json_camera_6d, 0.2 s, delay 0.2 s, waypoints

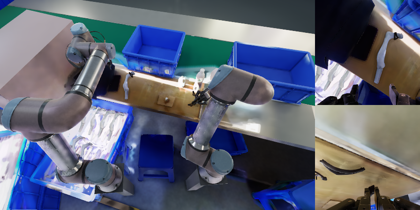R 274 -14 1238, -73 55 41, 32 80 -51, 10. L -338 -229 1083, 18 48 86, 93 -37 2, 56. Camera 1066, -1 -53 -85
{"right": {"position": [0.274, -0.014, 1.238], "rotation": [0.603, 0.238, 0.762, 0.323, 0.801, -0.505], "gripper": 0.010}, "left": {"position": [-0.338, -0.229, 1.083], "rotation": [-0.324, -0.795, 0.513, 0.930, -0.368, 0.016], "gripper": 0.056}}

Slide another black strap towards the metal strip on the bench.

{"right": {"position": [0.272, -0.014, 1.244], "rotation": [0.538, 0.133, 0.832, 0.532, 0.713, -0.458], "gripper": 0.010}, "left": {"position": [-0.338, -0.229, 1.083], "rotation": [-0.324, -0.794, 0.515, 0.929, -0.369, 0.015], "gripper": 0.056}}
